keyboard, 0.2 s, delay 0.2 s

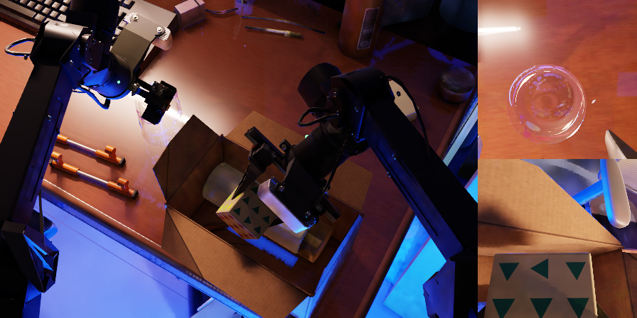R 9 734 364, -70 63 -33, -69 -51 50, 57. L -164 743 569, 27 88 38, 83 0 -56, 87. Camera 874, -1 86 52, 100 2 0

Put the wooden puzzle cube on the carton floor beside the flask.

R> x41
